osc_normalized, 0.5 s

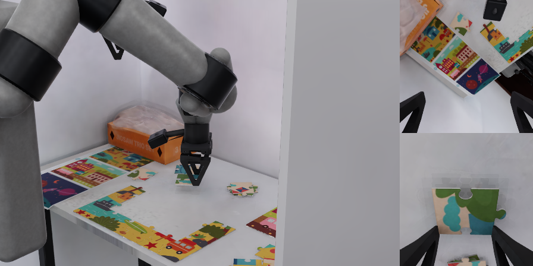R 473 -24 35, 0 0 -100, 80 61 0, 55. L 401 145 320, 1 1 -100, -71 -70 -1, 89. Camera -501 -883 619, 71 62 -35, 66 -75 0

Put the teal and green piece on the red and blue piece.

[0.368, -0.492, -0.012, 0.000, 0.001, -0.077, -0.12, 0.000, 0.000, 0.000, 0.000, 0.000, 0.000, -0.98]
